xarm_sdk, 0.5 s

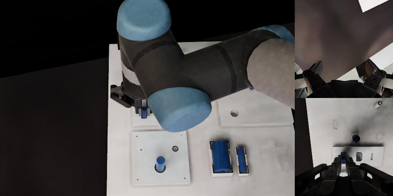R 545 -79 43, 0 0 -100, -28 -96 0, 9. L 323 246 308, -1 -2 -100, -66 -75 2, 85. Camera 186 35 789, 45 -15 -88, -32 -95 0
right.set_servo_cartesian([544.7, -78.7, 42.9, -179.8, -0.2, -16.5])
right.set_gripper_position(87)
left.set_servo_cartesian([323.1, 245.8, 307.8, 178.9, -0.4, -41.4])
left.set_gripper_position(850)

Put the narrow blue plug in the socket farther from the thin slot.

right.set_servo_cartesian([544.7, -78.7, 37.5, -179.8, -0.2, -16.5])
right.set_gripper_position(1)
left.set_servo_cartesian([323.1, 245.8, 307.7, 178.9, -0.4, -41.4])
